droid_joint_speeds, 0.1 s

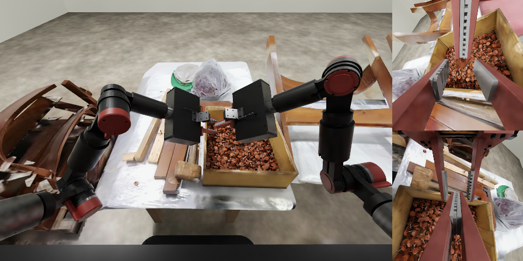R joints 156 -86 -105 -95 56 110 -47, 472 -71 212, 33 64 -69, 90 0 43, 0. L joints -128 -102 139 -110 -31 85 29, 480 -49 197, 27 -76 -59, -91 0 -42, 32. Torso joints 366. Base. Head 0 47. Camera 104 -1 580, 68 1 -73, 0 -100 -1

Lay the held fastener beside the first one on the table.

[0.00, 0.00, 0.00, 0.00, 0.00, 0.00, 0.00, 1.00, 0.02, -0.02, 0.05, 0.00, 0.10, 0.00, -0.05, 0.67, 0.000, 0.000, 0.000, 0.00, 0.00, 0.00]
